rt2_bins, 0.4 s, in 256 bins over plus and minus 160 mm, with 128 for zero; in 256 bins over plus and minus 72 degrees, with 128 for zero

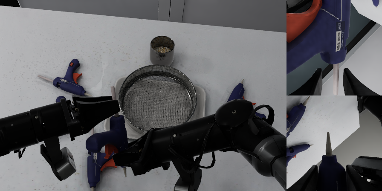R 230 29 180, -12 84 -53, -77 26 58, 30. L 287 64 254, 51 -86 -7, 63 43 -65, 26. Camera 4 -47 718, 56 10 -82, 17 -98 0

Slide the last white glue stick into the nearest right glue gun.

0 136 124 126 125 121 128 255 121 152 137 121 139 128 96
